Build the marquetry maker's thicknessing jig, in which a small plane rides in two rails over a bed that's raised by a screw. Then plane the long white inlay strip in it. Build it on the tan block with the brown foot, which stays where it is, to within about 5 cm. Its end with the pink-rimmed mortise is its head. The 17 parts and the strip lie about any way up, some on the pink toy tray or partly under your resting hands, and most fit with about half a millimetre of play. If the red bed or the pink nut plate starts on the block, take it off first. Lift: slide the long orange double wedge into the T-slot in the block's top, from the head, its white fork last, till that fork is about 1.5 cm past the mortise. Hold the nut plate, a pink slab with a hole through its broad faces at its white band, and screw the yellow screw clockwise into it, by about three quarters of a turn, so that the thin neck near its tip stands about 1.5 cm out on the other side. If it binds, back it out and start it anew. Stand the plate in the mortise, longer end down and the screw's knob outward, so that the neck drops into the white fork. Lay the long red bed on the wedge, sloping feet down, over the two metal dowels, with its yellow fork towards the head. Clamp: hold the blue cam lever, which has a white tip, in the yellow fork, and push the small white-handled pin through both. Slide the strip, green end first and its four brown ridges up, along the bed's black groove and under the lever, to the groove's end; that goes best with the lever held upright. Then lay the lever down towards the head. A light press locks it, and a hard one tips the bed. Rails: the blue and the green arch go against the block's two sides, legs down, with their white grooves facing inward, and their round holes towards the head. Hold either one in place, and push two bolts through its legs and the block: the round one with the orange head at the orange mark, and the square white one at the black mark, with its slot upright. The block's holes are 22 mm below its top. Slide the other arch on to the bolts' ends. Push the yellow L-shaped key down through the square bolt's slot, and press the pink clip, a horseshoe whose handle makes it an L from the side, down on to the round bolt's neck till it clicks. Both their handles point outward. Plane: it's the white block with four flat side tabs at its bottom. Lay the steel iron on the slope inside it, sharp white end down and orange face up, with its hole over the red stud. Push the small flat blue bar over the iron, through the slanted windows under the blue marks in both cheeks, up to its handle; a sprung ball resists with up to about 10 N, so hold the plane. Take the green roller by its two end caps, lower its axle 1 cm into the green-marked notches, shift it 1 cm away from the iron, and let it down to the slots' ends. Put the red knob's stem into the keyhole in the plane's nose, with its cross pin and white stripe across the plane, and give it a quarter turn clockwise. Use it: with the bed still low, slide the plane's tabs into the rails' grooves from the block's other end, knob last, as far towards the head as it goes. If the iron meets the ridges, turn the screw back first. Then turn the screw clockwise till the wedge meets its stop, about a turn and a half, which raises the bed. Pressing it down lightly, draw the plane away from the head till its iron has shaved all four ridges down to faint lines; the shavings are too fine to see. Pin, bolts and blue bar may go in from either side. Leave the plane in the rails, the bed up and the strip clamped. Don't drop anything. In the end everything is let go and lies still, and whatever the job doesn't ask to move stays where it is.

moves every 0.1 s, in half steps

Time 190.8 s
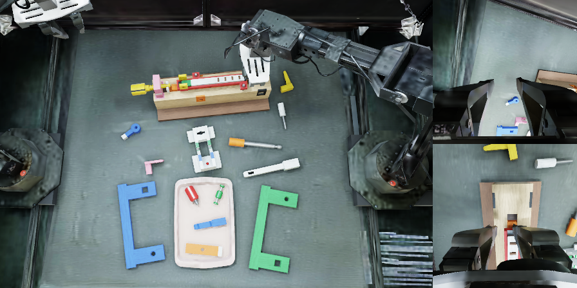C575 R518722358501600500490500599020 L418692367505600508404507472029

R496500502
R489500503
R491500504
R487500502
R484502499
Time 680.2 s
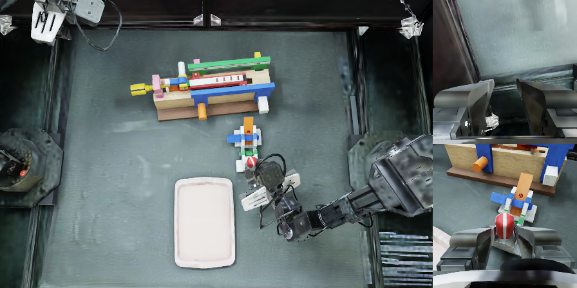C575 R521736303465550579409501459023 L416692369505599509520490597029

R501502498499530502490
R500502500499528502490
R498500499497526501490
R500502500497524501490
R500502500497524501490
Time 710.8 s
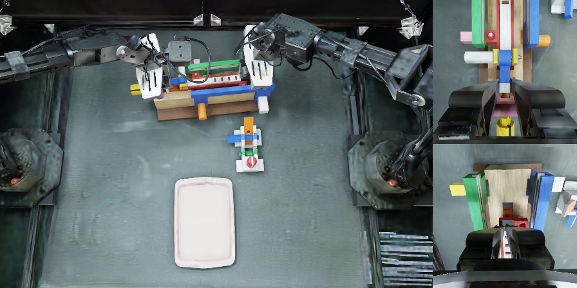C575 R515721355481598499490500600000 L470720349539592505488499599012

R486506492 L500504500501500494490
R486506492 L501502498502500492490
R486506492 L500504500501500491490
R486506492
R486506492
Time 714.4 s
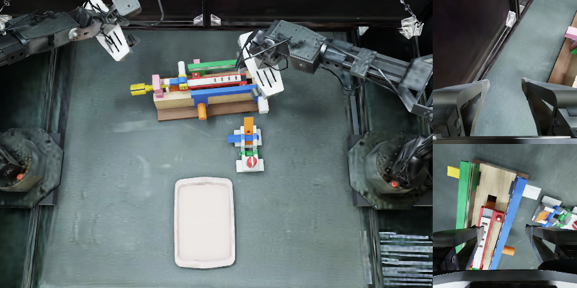C575 R517714346489599500461495592056 L446711381540579547445480581042

R499488467507472497500 L435502563517476492500
R502488466507470497500 L433502562518476490500
R500488469508472498500 L434502558518476490500
R501490468508470498500 L431504554519478488500
R501490468508470498500 L429506550520480487500
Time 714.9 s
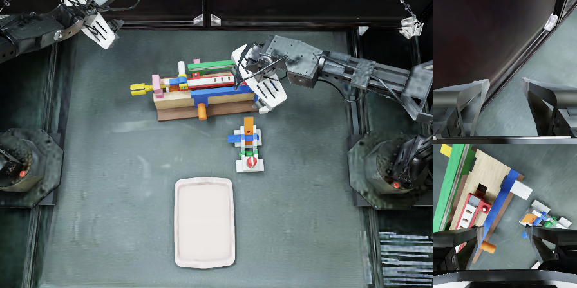C575 R517714339492600502441494581056 L433712394537568563431475568042

R502490471507472497500 L435508544518482485500
R503492469507468497500 L431516535515484479500
R503496464509464496500 L431524528516486470500
R504500460510460495500 L440534505513496468500
R503502457510458495500 L456536487508502465500
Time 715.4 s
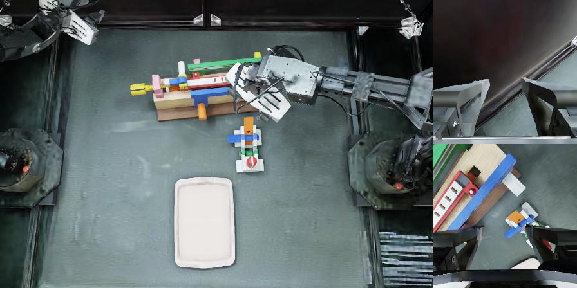C575 R518716331497600506422494562056 L419714400543550575419485557042

R502504459509458496500 L481538467500510462500
R503508462509458496500 L493538454495512462500
R504514463509458496500 L507532443491516461500
R503518464510458495500 L516530437486516461500
R505522465510458495500 L519526434483518463500
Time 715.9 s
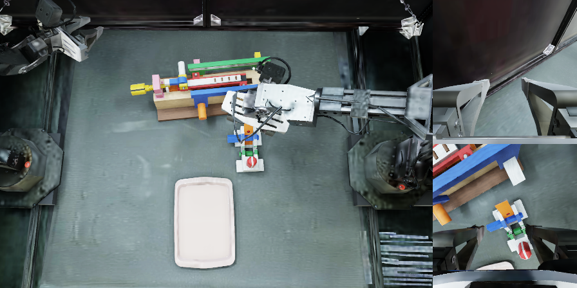C575 R519720322499599512406495533056 L421719389564536568424512564042

R503528464508458495500 L522524434482518465500
R505538465506458494500 L523520432479518466500
R507546466507458493500 L527516430477520465500
R509548470507462493500 L527514430476520466500
R508546472506466494500 L527512430475520468500
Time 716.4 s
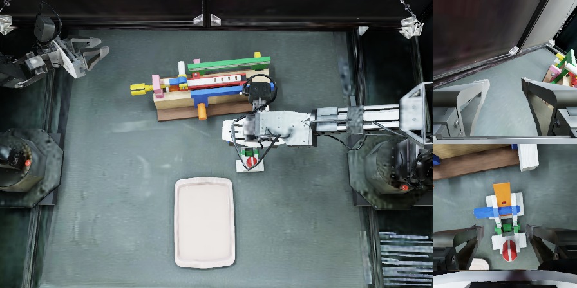C575 R520729314499599517400499502056 L427720376581525553441541570042

R505528484503478495500 L529508431474520470500
R501512494501490498500 L529506431472522469500
R501504503 L529506431471522470500
L530506429471522470500
L532508428470524472500
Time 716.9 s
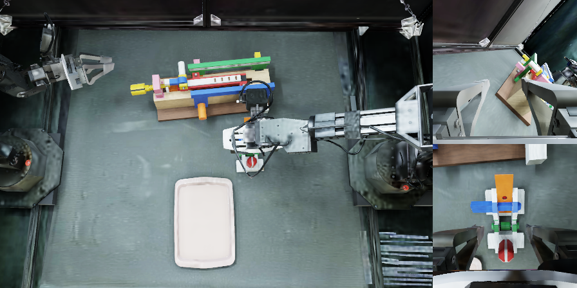C575 R521731313499599517400500496056 L434720363592512537465565567042

L533508427471526475500
L524508446479518485500
L520510452481516488500
L521512454480518490500
L521512454480518490500
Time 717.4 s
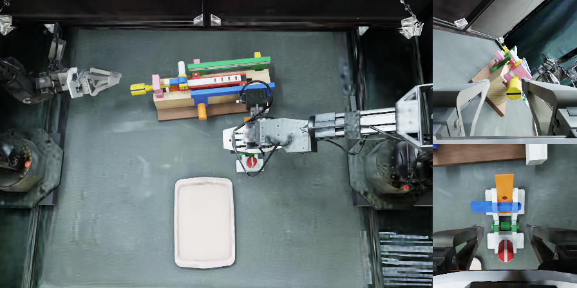C575 R521731313499599517400500495056 L439720353597504523482578560042

L517510461484514492500
L514512469487512494500
L511512474490510496500
L510510476492510498500
L512510477492510498500
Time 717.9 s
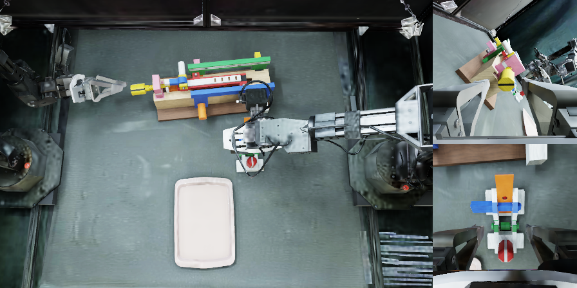C575 R521731313499598517400500495056 L442722348599501516490583555042

L512510477492510498500
L511510479492510498500
L507508481494508499500
L503506488496504500500
L502506489
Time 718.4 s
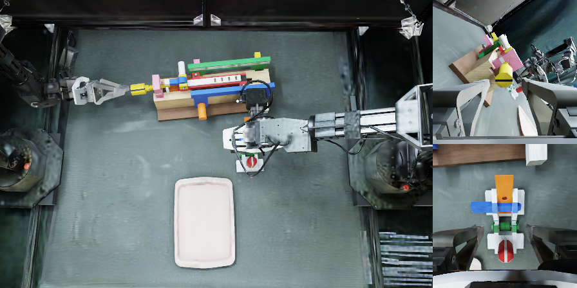C575 R521731313499598517400500495056 L443722346599500513493584553042

L501504491
L501504491
L499504490
L499504490
L499504490
L499504490
L500504493
L500504493
L500504493
L500504493
L500504493
L500504493
L499504494
L500504496
hold
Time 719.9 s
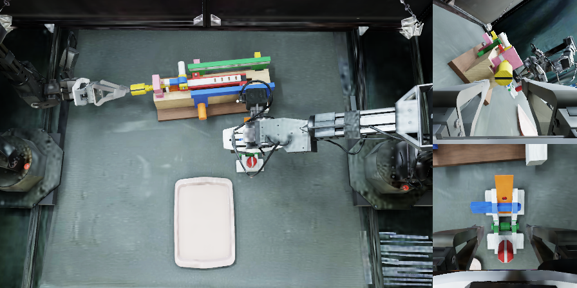C575 R521731313499598517400500495056 L444723345599500512494585552042

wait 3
R500516500
R500528500
R499532502
R501524503
R502520501
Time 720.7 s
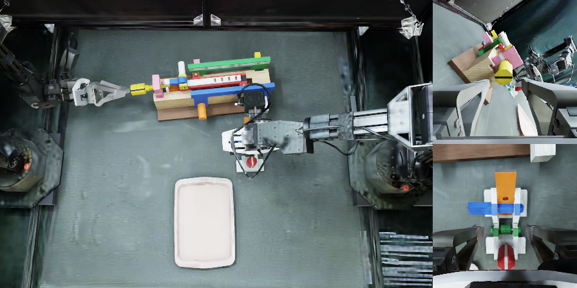C575 R520736313499599517400500494056 L444723345599500512494585552042

R502518504
R501518503
R501518503
R502518501
R503516502
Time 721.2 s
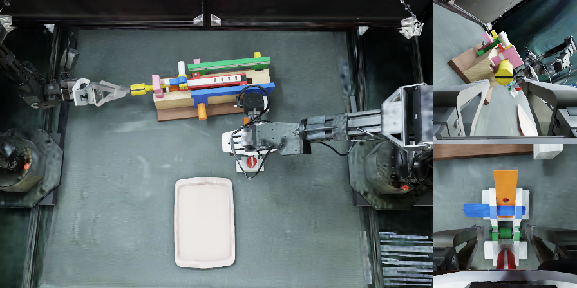C575 R520740313499599517400500494056 L444723345599500512494585552042

R502510501
R502504501
hold
hold
R502504501
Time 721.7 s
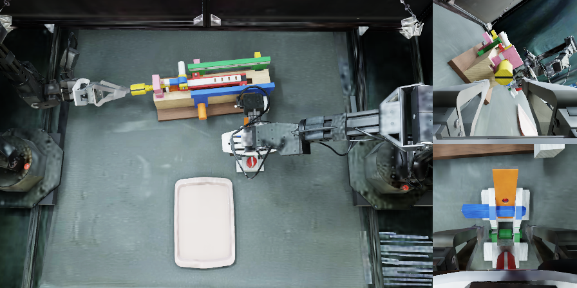C575 R520741313499599517400500494056 L444723345599500512494585552042

R502506501
R502504501
hold
R501500503500500500460
R500500500500500500460
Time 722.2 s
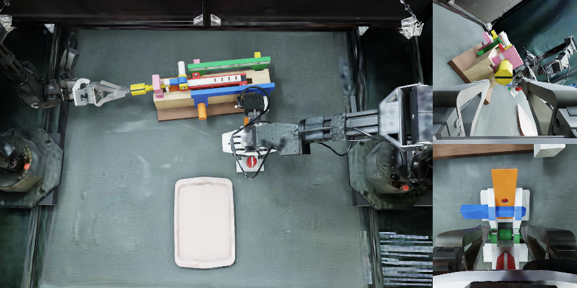C575 R521741313499599517400500494041 L444723345599500512494585552042

R500500500500500500460
R500500500500500500461
R500500500500500500461
R500500500500500500461
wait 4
R501472503
R502442504
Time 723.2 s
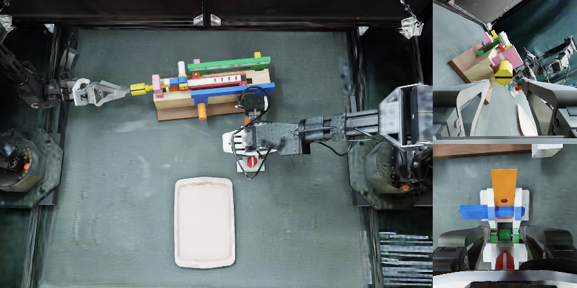C575 R522740313501599517400502495040 L444723345599500512494585552042

R498416503
R487398506501500506490
R493384515501498506490
R502370523501496506490
R517362534501494506490
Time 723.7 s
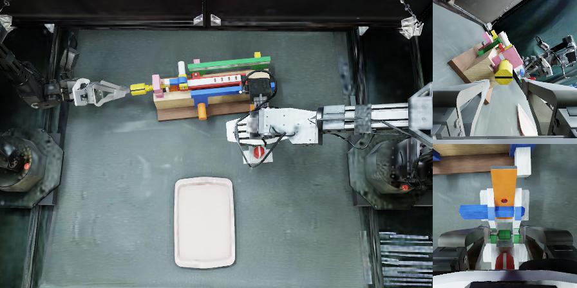C575 R524721316503598518400504493040 L444723345599500512494585552042

R528362538500492504490
R536378536498490503490
R539392536498490503490
R533416527498490503490
R526432523497490505490
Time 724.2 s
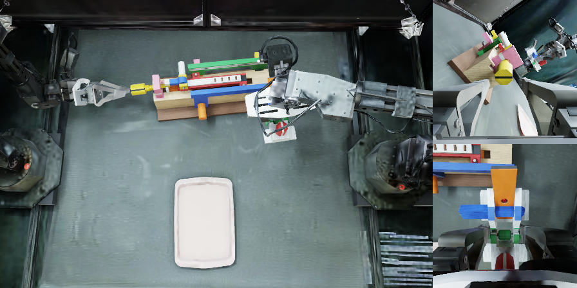C575 R533701324504599516401506486040 L444723345599500512494585552042

R520444517497490505490
R521446515499490506490
R528444520497486505490
R536438525497484505490
R540442527497484505490
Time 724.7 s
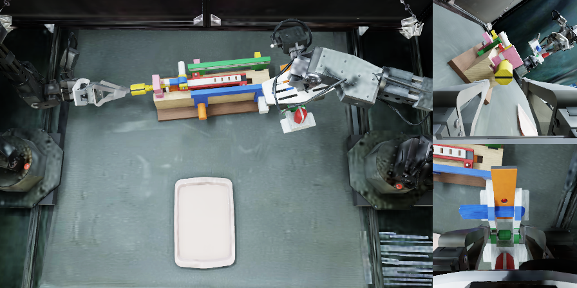C575 R541692329504599513403507475040 L444723345599500512494585552042

R538446526497482505490
R534454521497480505490
R532458520497480505490
R532460520497478505490
R534462521497476505490
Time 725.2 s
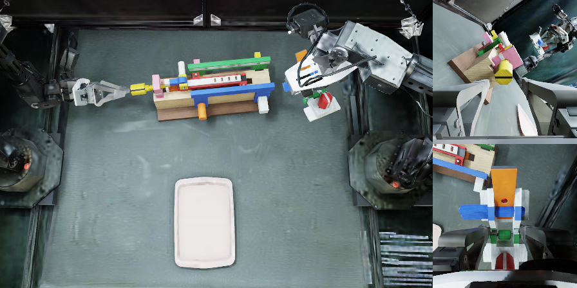C575 R551686333503600509409506460040 L444723345599500512494585552042

R538466526498472508490
R540470527496468510490
R539476529496462510490
R542486528496460507490
R535496526498460508490
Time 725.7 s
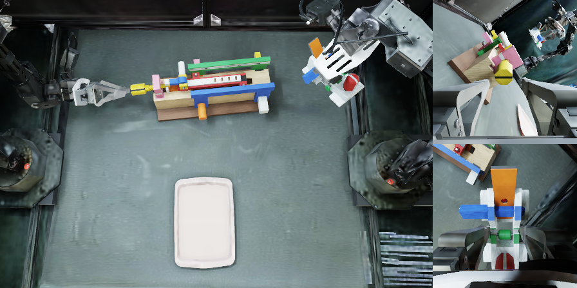C575 R561682340498600505424502435040 L444723345599500512494585552042

R530502528499458509490
R520510529498458511490
R514514530500458512490
R506522532501458510490
R500526535503458511490
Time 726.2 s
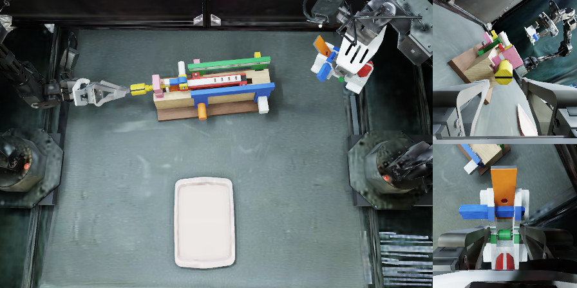C575 R566686347492600503450499413040 L444723345599500512494585552042

R490538536501458510490
R486544538501460510490
R475552536502458508490
R471558536504458509490
R459562531504460509490
